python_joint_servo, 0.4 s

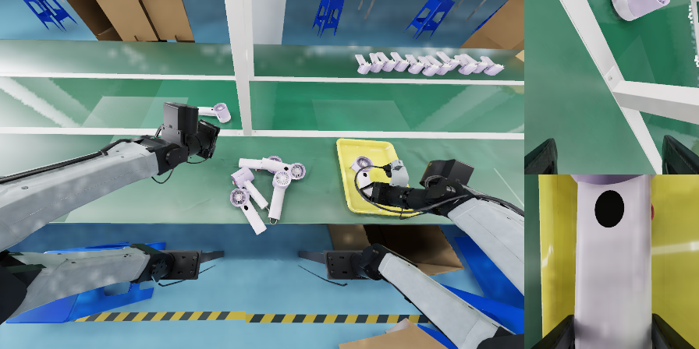R joints -30 65 34 -38 -20 -18, 228 -375 62, 46 13 -88, -9 -98 -18, 42. L joints -20 88 53 -6 -5 -81, 408 178 131, 74 -17 -65, 56 -38 74, 63. Camera 52 12 550, 44 -1 -90, 0 -100 2
right.servo_j([-0.519, 1.128, 0.591, -0.669, -0.344, -0.323])
right.gripper.move(0.042)
left.servo_j([-0.350, 1.535, 0.933, -0.113, -0.094, -1.406])
left.gripper.move(0.063)

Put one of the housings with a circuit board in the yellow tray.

right.servo_j([-0.588, 1.246, 0.524, -0.449, -0.443, -0.421])
right.gripper.move(0.000)
left.servo_j([-0.473, 1.362, 0.831, -0.332, -0.063, -1.356])
left.gripper.move(0.062)
